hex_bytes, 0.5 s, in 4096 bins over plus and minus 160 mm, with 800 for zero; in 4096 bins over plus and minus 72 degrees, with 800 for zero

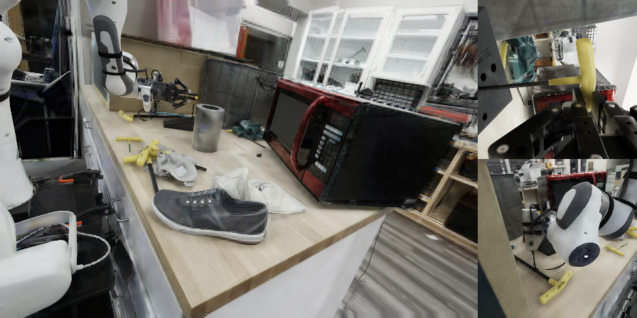R -166 166 1027, 98 0 22, 2 -100 -9, 13. Camera 313, 7 38 92, 98 -19 0

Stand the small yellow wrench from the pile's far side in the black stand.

80E7AD80B800800800FFA
